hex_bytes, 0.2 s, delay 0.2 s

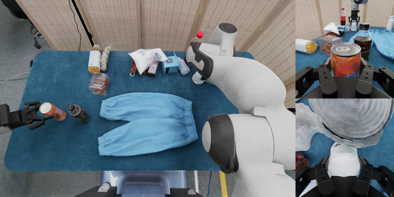R 306 781 469, 1 100 -1, 15 -1 -99, 58. L -472 730 231, 88 24 40, 41 0 -91, 53. Camera 847, 0 93 37, 100 0 0

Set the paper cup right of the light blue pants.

7877DD686800800800520800800800800800800D84
